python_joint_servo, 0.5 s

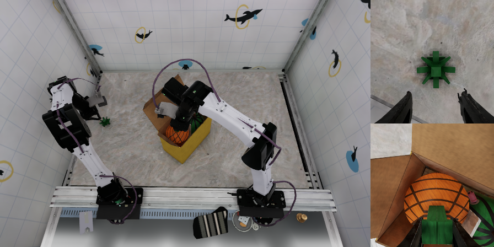R joints 55 112 120 -80 -7 -22, 237 50 234, 8 31 -95, 97 -23 0, 27. L joints 29 122 103 -72 15 89, 375 467 98, 13 -23 -97, -86 -51 1, 45. Camera -165 -14 946, 50 4 -87, 2 -100 -3
right.servo_j([0.965, 1.955, 2.089, -1.400, -0.122, -0.382])
right.gripper.move(0.027)
left.servo_j([0.498, 2.122, 1.791, -1.254, 0.263, 1.546])
left.gripper.move(0.045)

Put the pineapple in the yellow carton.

right.servo_j([0.962, 1.982, 2.328, -1.564, -0.128, -0.384])
right.gripper.move(0.015)
